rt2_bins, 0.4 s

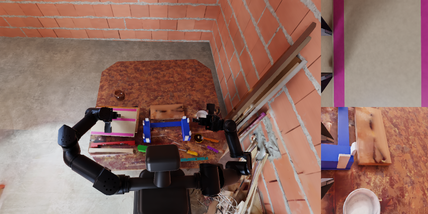R 442 -277 173, 49 35 -80, 5 -93 -38, 56. L 538 351 114, 42 -3 -91, 10 100 1, 59. Camera -90 4 1328, 49 -1 -87, -4 -100 -1

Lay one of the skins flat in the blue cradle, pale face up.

0 128 128 128 128 128 128 121 129 128 137 128 128 128 112
